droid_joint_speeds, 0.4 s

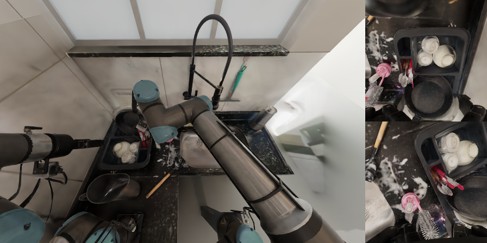R joints 118 -78 79 -108 -88 53, 507 132 361, 25 18 -95, 37 89 26, 47. L joints 73 -126 112 -102 -82 -16, 369 371 424, 46 1 -89, -1 100 0, 88. Camera 176 -30 853, 58 0 -82, -1 -100 0

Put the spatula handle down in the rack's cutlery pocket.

[-0.05, -0.22, 0.54, 0.05, 0.26, 0.22, 0.47, 0.00, 0.00, 0.00, 0.00, 0.00, 0.00, 0.00]
